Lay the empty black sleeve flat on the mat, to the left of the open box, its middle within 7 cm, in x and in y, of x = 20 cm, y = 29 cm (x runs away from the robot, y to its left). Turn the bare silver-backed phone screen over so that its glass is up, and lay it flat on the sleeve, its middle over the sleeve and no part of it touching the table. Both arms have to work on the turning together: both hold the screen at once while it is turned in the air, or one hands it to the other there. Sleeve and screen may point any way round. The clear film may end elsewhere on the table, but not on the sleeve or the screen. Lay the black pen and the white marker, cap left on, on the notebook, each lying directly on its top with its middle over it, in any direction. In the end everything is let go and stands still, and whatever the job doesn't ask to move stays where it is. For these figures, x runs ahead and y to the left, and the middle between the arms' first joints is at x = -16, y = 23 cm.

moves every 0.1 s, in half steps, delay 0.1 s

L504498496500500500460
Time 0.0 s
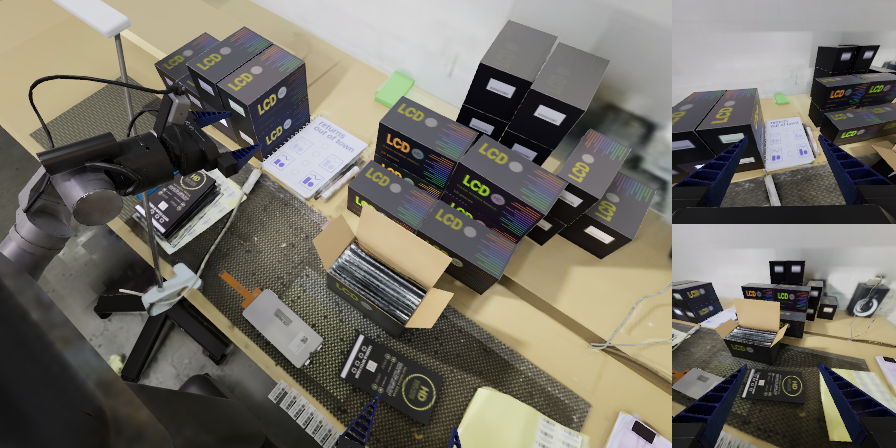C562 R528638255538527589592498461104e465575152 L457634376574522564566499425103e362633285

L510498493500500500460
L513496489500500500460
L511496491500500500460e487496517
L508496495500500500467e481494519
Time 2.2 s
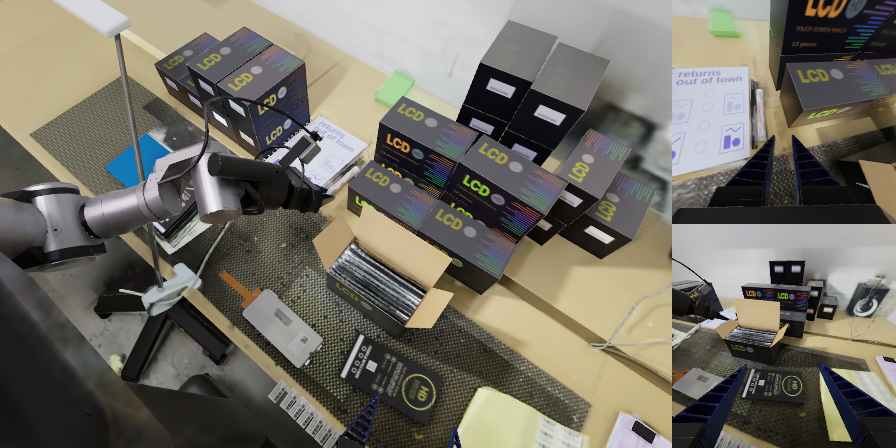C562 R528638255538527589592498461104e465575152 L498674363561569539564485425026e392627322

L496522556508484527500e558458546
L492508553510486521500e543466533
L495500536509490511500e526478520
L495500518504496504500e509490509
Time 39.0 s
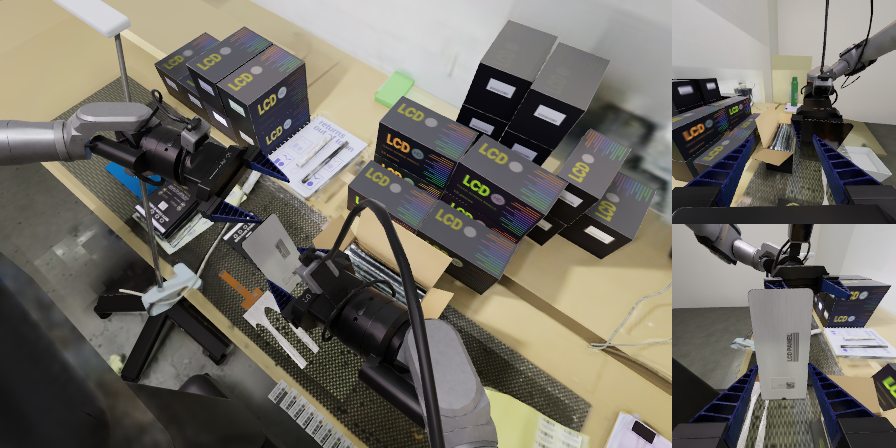C562 R477645311426527561564500577073e531594207 L476628330589496455454498411087e355605339

R503484510511500513500 L501502482500508498500
R503486510511500511500 L501500480500510498500
R505488510509502511500 L501500484500508498500
R503488508509500511500 L501500484500508498500
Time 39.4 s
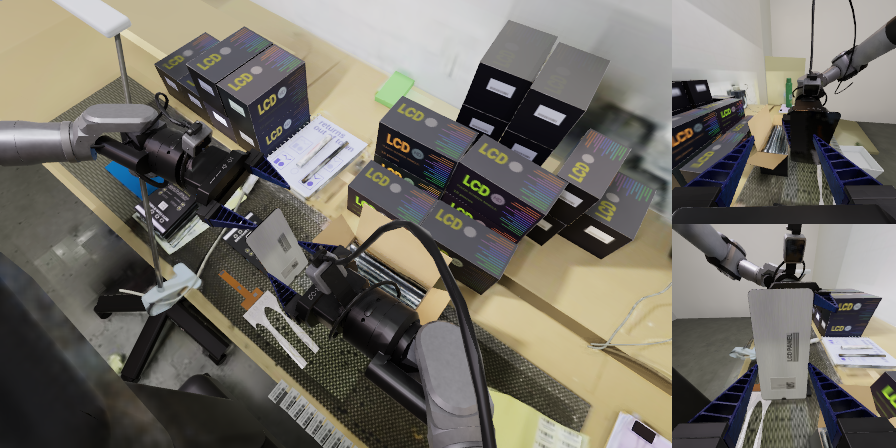C562 R478641313424516563563499577073e529598207 L476628327586494450449498414087e357606340

R503490508507500512500 L501502484500508498500
R503490508507502510500 L501500488500506498500
R502492506507502508500 L501500490500506500500
R502492504505500508500 L501500490502506500500
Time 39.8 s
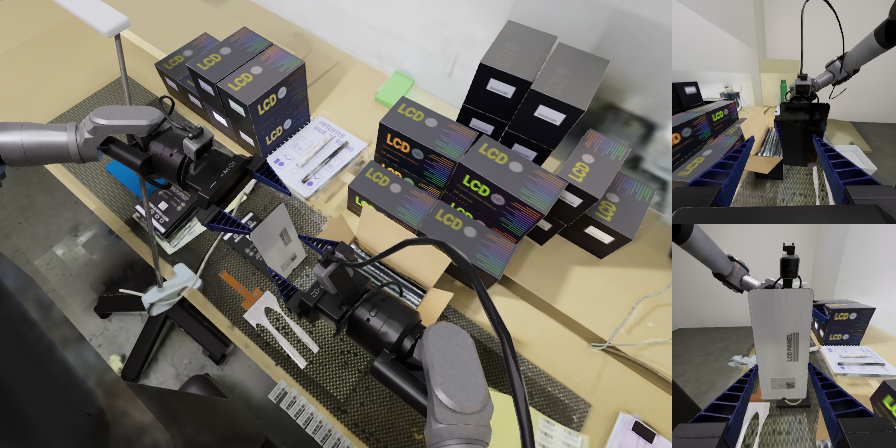C562 R478639314423508563564499577073e527602208 L476628324584493446445498416087e359607340

R502492506505500508500 L501500490502506498500
R502492506507500508500 L501502490500506498500
R502492506507500508500 L501502490
R502494504504500506500 L501500492500504500500
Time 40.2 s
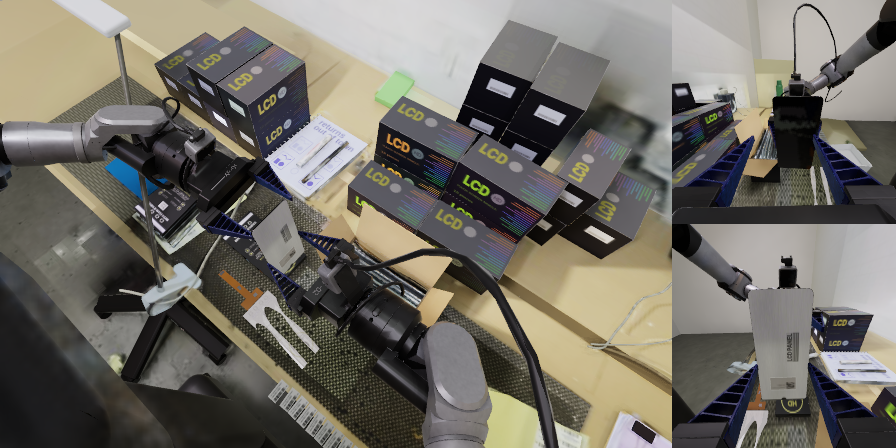C562 R478637315422501563563500578073e525605209 L476628322582493443442499418087e360607341

R502494504504500506500 L499500490500506500500
R502494504504500506500 L501500490
R502494506505502508500 L501502490500504498500
R502492506505502508500 L501500490500506498500
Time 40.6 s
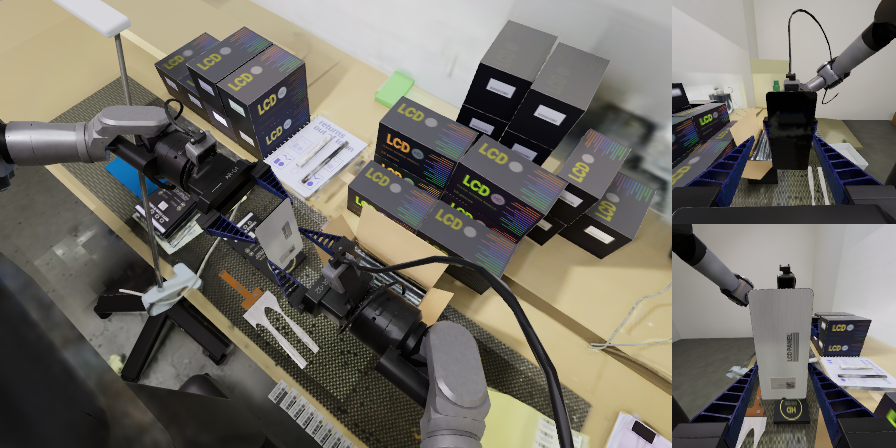C562 R478635316423496563563499578073e524607211 L476628320580492440440499420087e362607341

R500494504505500508500 L499500490
R502492504504500506500 L501500490500504500500
R502496504 L499500492
hold
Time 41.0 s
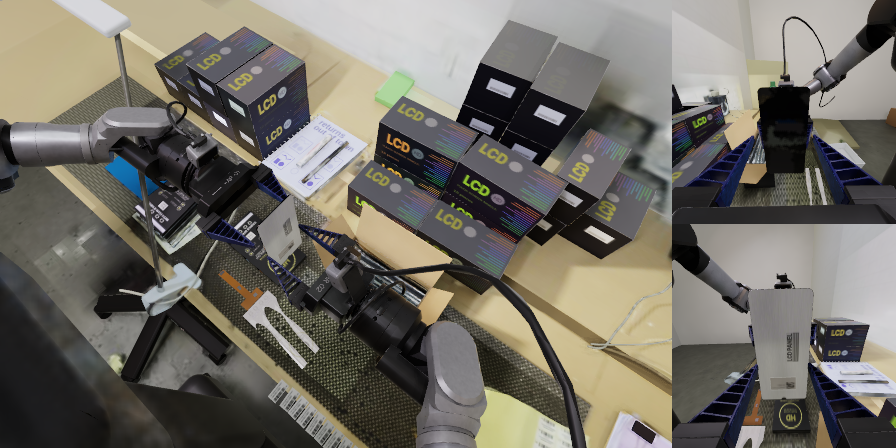C562 R479634317423491563563500577073e523609212 L476628318578491438438499422087e363608341

hold
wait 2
L506500496
L512502493
L513500489
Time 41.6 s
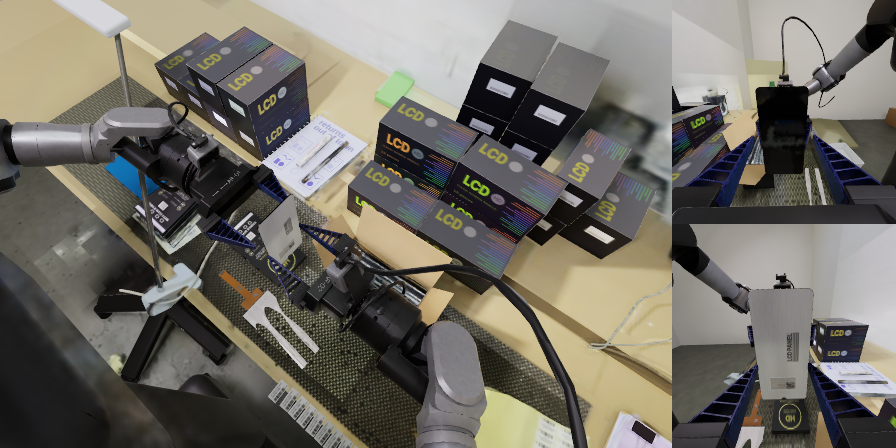C562 R479634317423491563563500577073e523609212 L477628318578492438437499422087e363608341

L511500491
L509498491
L511498489
L509498491
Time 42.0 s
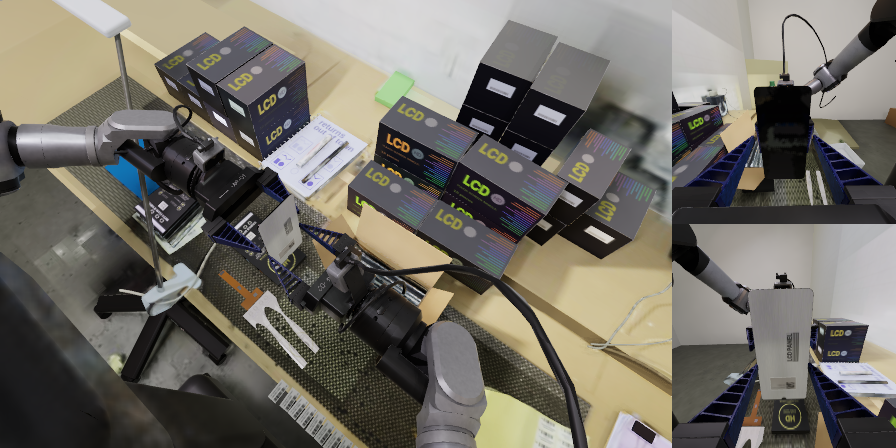C562 R479634317423491563563500577073e523609212 L479628316578492438438499422087e365609341

L506498494500502498478
L502498498500500498478
L500500500500500500486
L500500500500500500493
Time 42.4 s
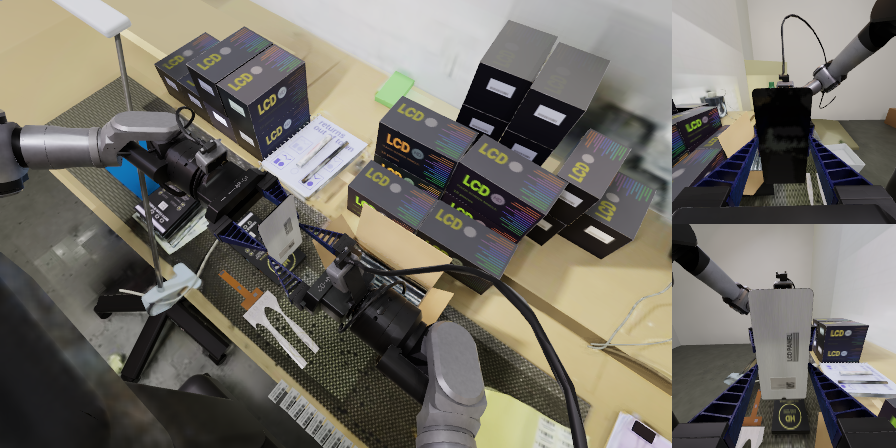C562 R479634317423491563563500577073e523609212 L480628316577491437437499422073e365609341

L500500500500500500493
L500500500500500500493
L500500500
hold
L500500500
hold
R500500500500500500515
R500500500500500500515
R500500500500500500511 L500500500
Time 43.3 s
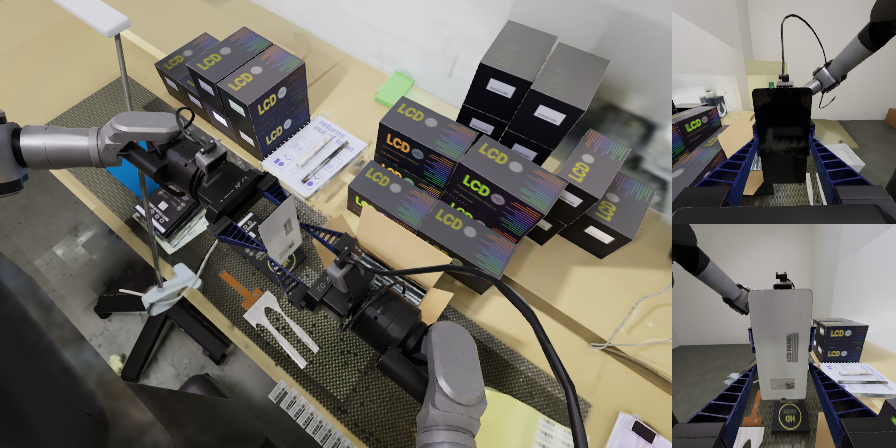C562 R479634317423491563563500577085e523609212 L480628315577491437437499422072e365609341

hold
hold
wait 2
R508500493 L492506505502500504490
R517500487 L485512511506500506490
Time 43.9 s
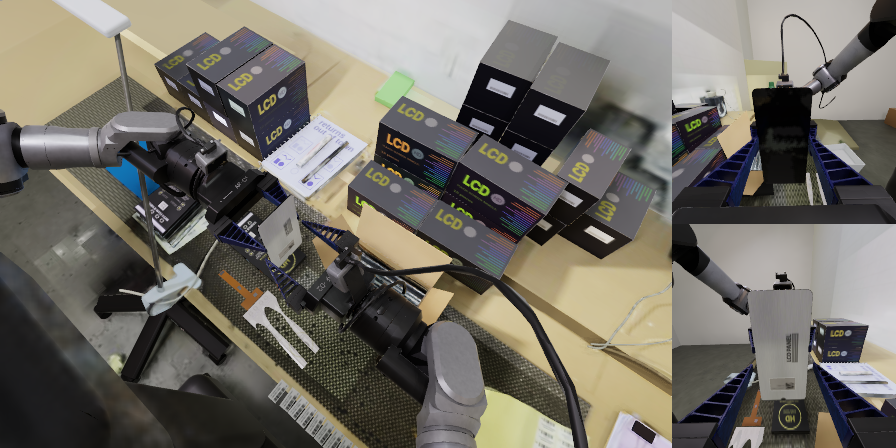C562 R479634317423491563563500577087e523609211 L479628316578492438437499422072e365608342

R523500480 L481518511509500509490
R523500480 L481518509509500511490
R521496482 L482520507509500513490
R519492483 L486522507511502515490
